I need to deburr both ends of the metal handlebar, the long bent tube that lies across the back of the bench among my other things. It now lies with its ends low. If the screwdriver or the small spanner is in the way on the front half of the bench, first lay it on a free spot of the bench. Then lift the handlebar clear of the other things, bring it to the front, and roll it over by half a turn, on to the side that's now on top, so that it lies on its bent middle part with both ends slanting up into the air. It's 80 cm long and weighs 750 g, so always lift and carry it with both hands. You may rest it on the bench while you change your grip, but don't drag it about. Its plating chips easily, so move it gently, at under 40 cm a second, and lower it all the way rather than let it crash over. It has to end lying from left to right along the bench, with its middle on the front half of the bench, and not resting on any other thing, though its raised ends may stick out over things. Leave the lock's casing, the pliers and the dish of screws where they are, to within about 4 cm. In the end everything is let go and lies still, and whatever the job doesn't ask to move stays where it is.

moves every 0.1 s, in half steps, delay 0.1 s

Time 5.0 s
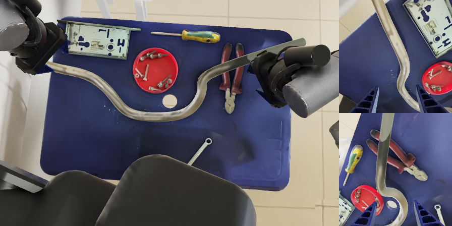C581 R547745307484595529546533417048e590683232 L432744318511599501564492577049e376669274

R493544541500510509500 L502546510486472497500
R491554540497510510500 L501554507483470498500
R494544533496510507500 L500544509487474500500
R497534528497508505500 L501536507489480499500
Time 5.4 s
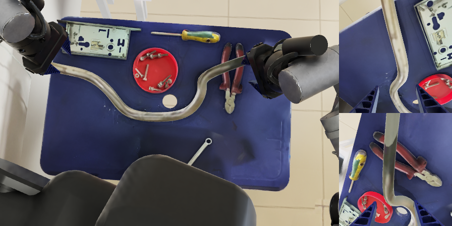C581 R545754315480594529537535414048e585687236 L432754320512599493546500589049e380676276

R498518517 L500520504496490500500
R500516513499504502500 L499516502496492500500
R497516514501504503500 L501518503496490500500
R498518513500504504500 L501520503494490499500
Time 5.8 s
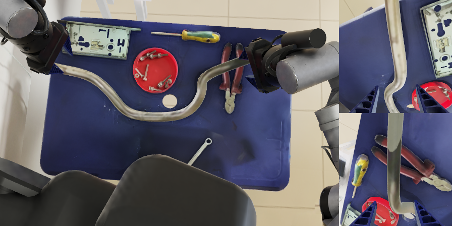C581 R544758319478593529534535413048e582689238 L432758321513599490539504592049e382679278

R499516511 L501514503496492500500
R500512509499504502500 L499510502496494500500
R500508509 L499510502497494501500
R500508509 L500510500497494501500
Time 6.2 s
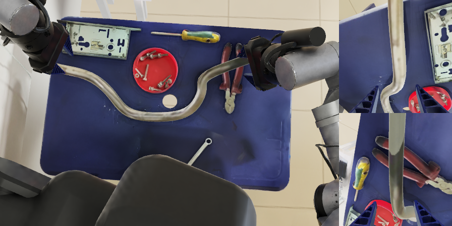C581 R544760321477593529532535412048e580690239 L432760321514598489535506594049e383681278

R498510508499502502500 L502512501498494499500
R498510508 L501510503496496498500
R500504504 L499506502
L500502500
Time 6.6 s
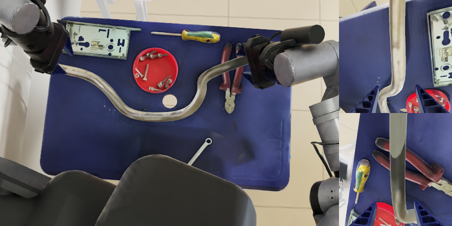C581 R544762322477593529530535411048e578690241 L432762322515598487532508595049e384683278

hold
hold
R497526505 L505530498
R493548510 L508552497
R492554507 L508554497
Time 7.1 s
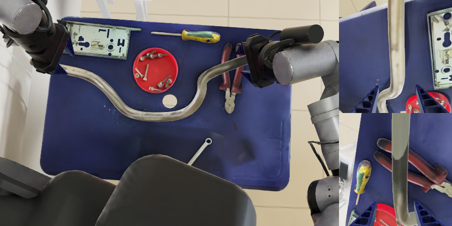C581 R542766324476593529530536412048e577691242 L433768321515598487532508594049e386685278

R498532504 L504530502
R498526504 L504524500
R496526507 L504526500
R495526506 L504528497
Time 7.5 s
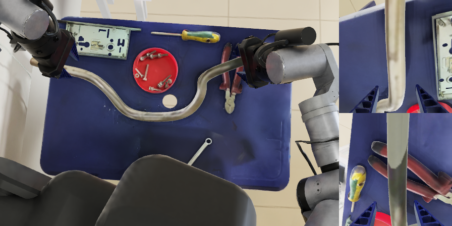C581 R542772325476593529530535411048e573693243 L434773321515598487532508594049e388688278

R497522505 L503522499
R498518504 L503518499
R499514502 L504514500
R501512503 L502512501
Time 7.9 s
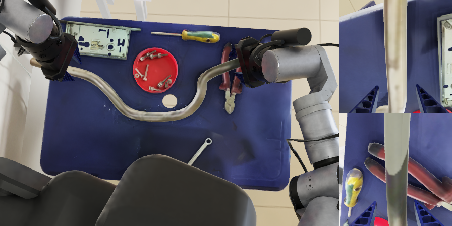C581 R541776326476593529530535411048e570694245 L434778320515598486532508594049e389691278

R498512504 L502512501
R498512504 L502512501
R498512504 L503512499
R500508500 L502506501
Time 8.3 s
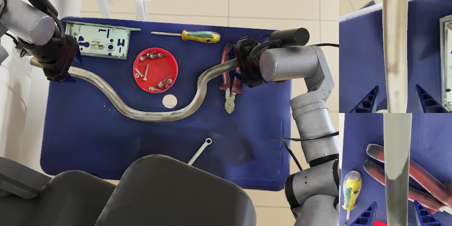C581 R540778326477593529530535411048e568694245 L435780320515598486532508594049e390692278

hold
hold
hold
hold
R500500500500502500460 L501500503500500500460
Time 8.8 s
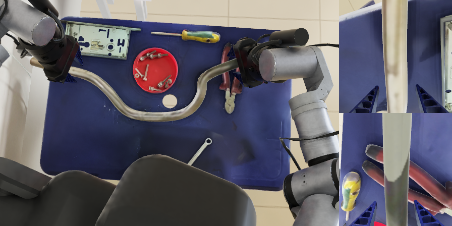C581 R540779326477593529530535411048e568695246 L435780320515598487532508594049e390692278

R500500500500502500460 L502500501500500500460
R500500500500500500466 L502500501500500500465
R500500500500500500474 L502500501500500500476
R500500500500500500473 L502500501500500500475
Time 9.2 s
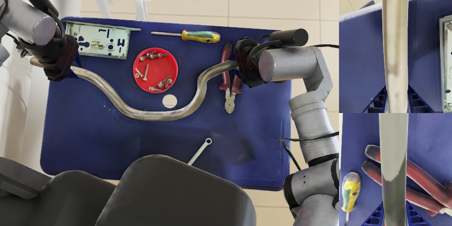C581 R540779326477593529530535411027e569695245 L435780321515598487532508594026e390692278

R500500500500500500473 L502500501500500500475
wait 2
R500462496512502499490 L502468505512502499490
R502426492523504498490 L502436510523504498490
R497412487534504499490 L500426513533508497490
R495418484537504498490 L498434513537508498490
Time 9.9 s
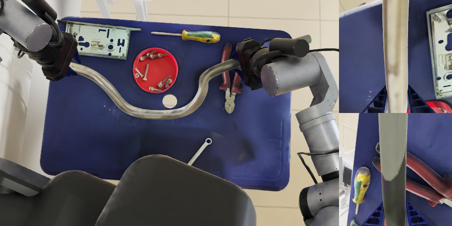C581 R541768325479588543527547416027e578696234 L435771323516599501534494594026e383687273

R496434473537504498490 L500446504537508498490
R498444470538506499490 L500456500537508498490
R498458456537506498490e515534391 L502464487535508498490
R500460451537506498490e501536384 L505466482535508498490
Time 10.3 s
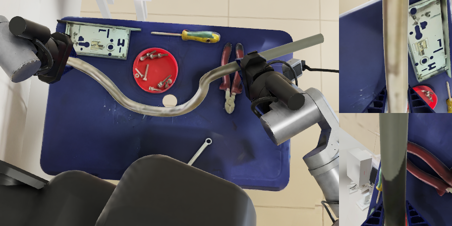C581 R541758320483576563525565428027e585699217 L436762323518596523538472588026e375681264

R501464445537506498490 L506468476535508498490
R502466443537508498490 L506468474535508498490e483508406
R502470438537508498490 L507470468535508498490e491518394
R502472438537508498490 L507468468536508496490
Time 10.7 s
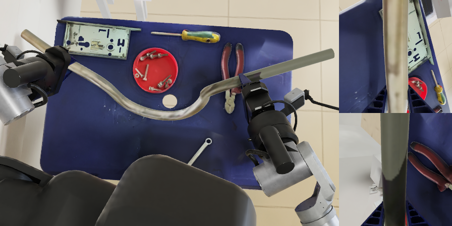C581 R542750307489554584524583450027e580706189 L437755319522584549542446573026e371680244

R501478440536508500490 L506472467535508498490
R501480440536508500490 L507472468535506498490
R502488443537508498490 L508478471535506498490
R503496450534508499490 L509486473531506496490
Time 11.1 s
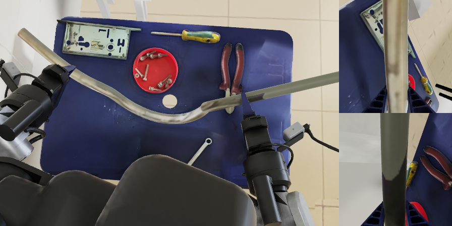C581 R542747297493533594523592469027e568708169 L438750315525570567545430556026e373683225

R503502468520504501490 L506494480518504496490
R502508479518504500490 L505502487517504497490
R500510482523504498490 L505502496523506498490
R499518479521506499490 L504510493519504498490
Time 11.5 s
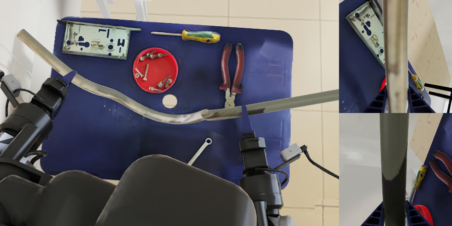C581 R542747290497516599523596485027e552709159 L439748312529557577545421541026e379685209

R501510489513504500490 L505506496510502498490
R501508494512502499490 L503504499510502498490
R498504495514502498490 L502500501513504497490
R498508495512502499490 L501504498512502499490
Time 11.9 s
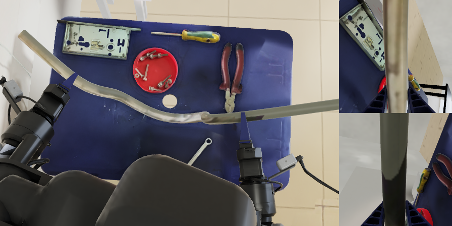C581 R542750288499505600524597495027e542711159 L439749311531549581546417532026e384687203

R498508495512502499490e490508511 L502504501512502499490
R500506496512502499490 L504502502510502498490
R497508496512502499490 L501502503510502498490
R499502497510502498490 L504500502510502498490
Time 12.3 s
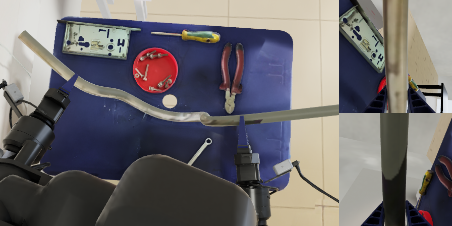C581 R542752286501498600524597502027e539713161 L440750311532543584546415526026e388689199

L502498501
R501496503 L504496502
R501494503 L503494504
R501494503 L503494504
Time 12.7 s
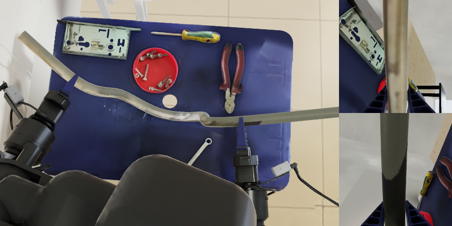C581 R542753286501495600525597504027e538714163 L440751311533540586545414523026e390690198

R501494503 L504494502
R499496502 L502496501
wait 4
R500502500 L502502501
R500506500 L502506501
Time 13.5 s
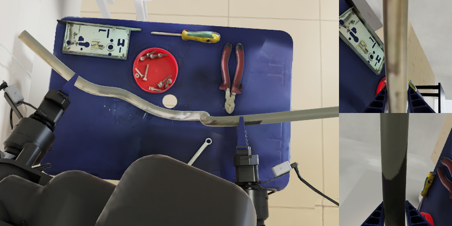C581 R542753286502495600525597505027e538714163 L440750312533539586545414522026e391691198

R500508500 L500508500
R498510499 L501510498
R498510499 L501510498
R498510499e516502504 L501510498
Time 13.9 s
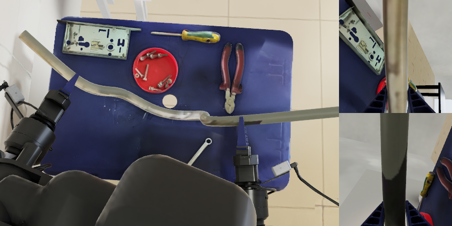C581 R542754286502494600525597505027e538715164 L440751312533539586545414522026e391691198

R500508500e519500503 L500510500
R496512498 L498512499
R496512498 L498512499
R498512499 L500512500
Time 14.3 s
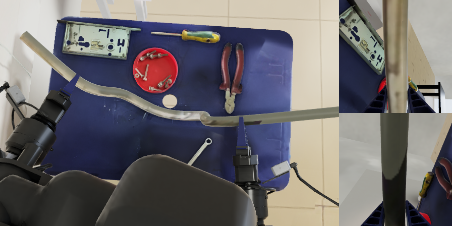C581 R542755286502494600525597506027e540715164 L440753312534539586545413522026e391692199

R500500500500500500490 L500500500
R500500500 L500500500500500500490
hold
hold
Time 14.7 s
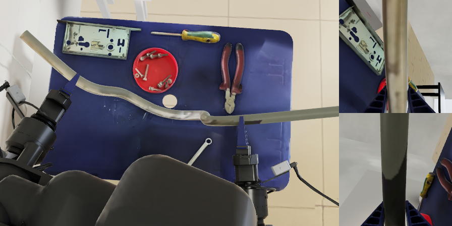C581 R542754287502493600525597506027e540715165 L440753312534539586545413521026e391692199

hold
hold
L500502500500500500531
L500502500500500500531
L498502499500500500526
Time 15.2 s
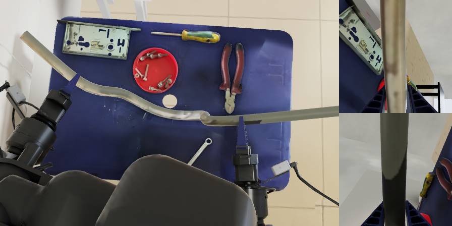C581 R542754287502493600525597506027e540715165 L440752312534538586545413521049e392692199

L496504498497498501507
L496506498
L498502499
hold
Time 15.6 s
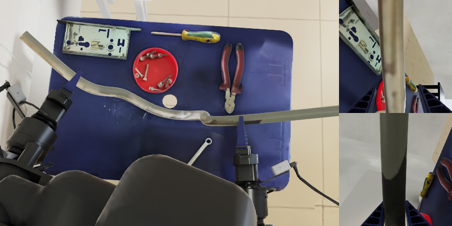C581 R542754287501493600525597506027e540715165 L440753312534539586545413521056e391692200

L493504501486500506500
L490504502471502512500
L496494507468504515500
L497490510469504513500
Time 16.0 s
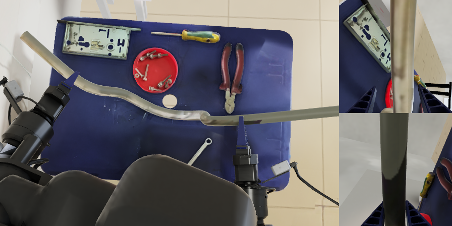C581 R542754287502493600525597506027e540715165 L438754312530556577551422537056e381686210

L495490511469504513500
L492492512469506513500
L490490515469506513500
L484490519468506515500
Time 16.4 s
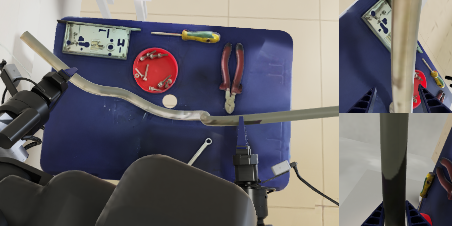C581 R542754287502493600525597506027e540715165 L435754313526576560558438553056e369675233

L483488520469506513500
L477490522469504513500e501428608
L477492520469502513500e514434597
L479490523469502513500
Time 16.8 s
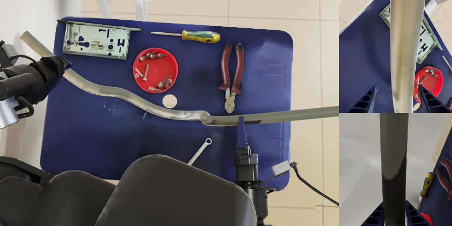C581 R542754287502493600525597506027e540715165 L432753315521591537564459565056e367660255

L486494518482502509500
L486496518485500508500
L487500503476500508500
L487494516481500506500
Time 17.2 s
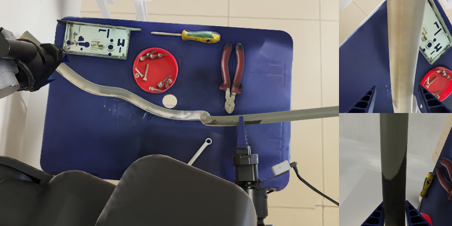C581 R542754287502493600525597506027e540715165 L429752317515597521567474570056e371655267

L490496511476496508500
L492496507469494509500
L496494512469494509500
L494496512466494510500
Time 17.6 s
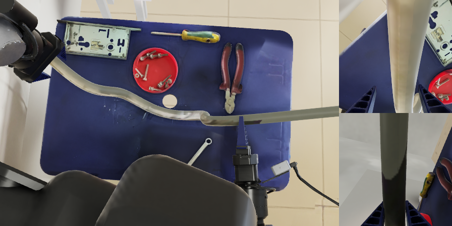C581 R542754287502493600525597506027e540715165 L427752317509600500565494576056e376661275

L498496508466492510500
L501496507468490510500
L501498503468490510500
L501498503467488512500
